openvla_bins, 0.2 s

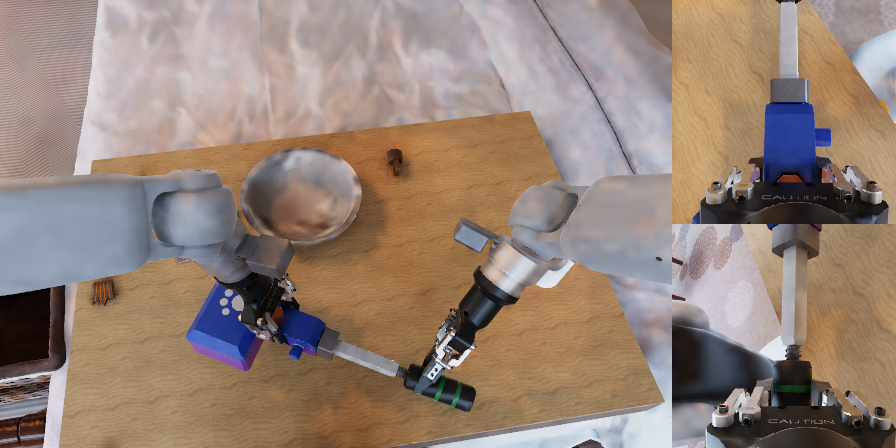R 125 230 788, -52 80 30, 23 -21 95, 36. L -69 163 825, 31 61 73, -37 79 -50, 42. Camera 977, 0 -53 -85

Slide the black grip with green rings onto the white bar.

125 127 129 128 128 128 55 128 128 128 128 128 128 70
